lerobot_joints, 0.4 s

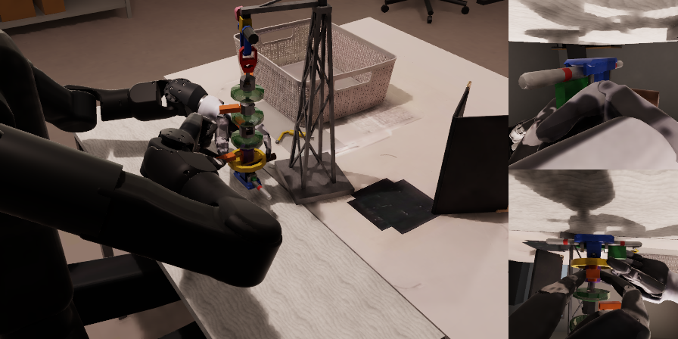R joints -57 -36 75 -29 -90 -4 39, 396 2 101, 82 -1 -58, -4 100 -6, 15, tips 6 98 169, 9 138 178, -12 101 122, -23 102 121, -37 101 123. L joints -40 24 -32 16 -11 2 -33, 452 12 85, -46 -88 -9, 89 -46 3, 72, tips 29 91 164, 30 182 167, 30 111 106, 50 114 101, 65 118 97. Camera 47 -779 683, 39 72 -58, 88 -48 -1
{"right_j1.pos": -57.4, "right_j2.pos": -35.8, "right_j3.pos": 75.2, "right_j4.pos": -28.9, "right_j5.pos": -89.9, "right_j6.pos": -4.1, "right_j7.pos": 38.6, "right_grip.pos": 16, "right_thumb_x.pos": 6.2, "right_thumb_y.pos": 97.6, "right_thumb_z.pos": 168.8, "right_index_x.pos": 8.5, "right_index_y.pos": 137.5, "right_index_z.pos": 177.7, "right_middle_x.pos": -12.3, "right_middle_y.pos": 101.2, "right_middle_z.pos": 122.2, "right_ring_x.pos": -23.1, "right_ring_y.pos": 101.7, "right_ring_z.pos": 121.4, "right_little_x.pos": -36.9, "right_little_y.pos": 101.0, "right_little_z.pos": 123.2, "left_j1.pos": -39.6, "left_j2.pos": 24.0, "left_j3.pos": -32.1, "left_j4.pos": 16.4, "left_j5.pos": -11.0, "left_j6.pos": 1.5, "left_j7.pos": -32.7, "left_grip.pos": 75, "left_thumb_x.pos": 29.2, "left_thumb_y.pos": 90.7, "left_thumb_z.pos": 164.4, "left_index_x.pos": 29.7, "left_index_y.pos": 181.8, "left_index_z.pos": 167.2, "left_middle_x.pos": 30.1, "left_middle_y.pos": 111.3, "left_middle_z.pos": 106.4, "left_ring_x.pos": 49.6, "left_ring_y.pos": 114.1, "left_ring_z.pos": 101.2, "left_little_x.pos": 65.3, "left_little_y.pos": 117.7, "left_little_z.pos": 96.8}

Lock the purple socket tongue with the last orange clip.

{"right_j1.pos": -55.0, "right_j2.pos": -37.1, "right_j3.pos": 74.2, "right_j4.pos": -26.3, "right_j5.pos": -92.1, "right_j6.pos": -0.2, "right_j7.pos": 32.6, "right_grip.pos": 0, "right_thumb_x.pos": 6.2, "right_thumb_y.pos": 97.5, "right_thumb_z.pos": 168.9, "right_index_x.pos": 8.5, "right_index_y.pos": 137.5, "right_index_z.pos": 177.7, "right_middle_x.pos": -12.3, "right_middle_y.pos": 101.2, "right_middle_z.pos": 122.0, "right_ring_x.pos": -23.1, "right_ring_y.pos": 101.7, "right_ring_z.pos": 121.4, "right_little_x.pos": -36.9, "right_little_y.pos": 101.0, "right_little_z.pos": 123.2, "left_j1.pos": -39.4, "left_j2.pos": 23.8, "left_j3.pos": -32.3, "left_j4.pos": 16.3, "left_j5.pos": -11.5, "left_j6.pos": 1.2, "left_j7.pos": -33.1, "left_grip.pos": 59, "left_thumb_x.pos": 29.2, "left_thumb_y.pos": 90.1, "left_thumb_z.pos": 164.4, "left_index_x.pos": 29.7, "left_index_y.pos": 181.5, "left_index_z.pos": 167.3, "left_middle_x.pos": 30.1, "left_middle_y.pos": 111.3, "left_middle_z.pos": 106.3, "left_ring_x.pos": 49.6, "left_ring_y.pos": 114.1, "left_ring_z.pos": 101.2, "left_little_x.pos": 65.3, "left_little_y.pos": 117.7, "left_little_z.pos": 96.8}
